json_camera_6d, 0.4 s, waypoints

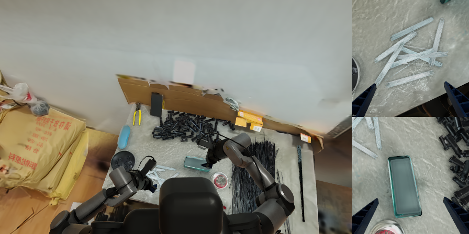R 161 214 1242, -40 33 85, 33 -82 47, 101. L -147 321 1173, 23 17 96, 81 51 -28, 101. Camera 1313, 2 -49 -87
{"right": {"position": [0.161, 0.214, 1.242], "rotation": [-0.853, -0.471, -0.224, 0.329, -0.819, 0.469], "gripper": 0.101}, "left": {"position": [-0.147, 0.321, 1.173], "rotation": [0.534, -0.845, 0.018, 0.813, 0.508, -0.283], "gripper": 0.101}}

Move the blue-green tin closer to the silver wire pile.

{"right": {"position": [0.143, 0.227, 1.255], "rotation": [-0.913, -0.348, -0.215, 0.208, -0.848, 0.487], "gripper": 0.101}, "left": {"position": [-0.149, 0.320, 1.173], "rotation": [0.546, -0.838, 0.018, 0.808, 0.520, -0.278], "gripper": 0.101}}
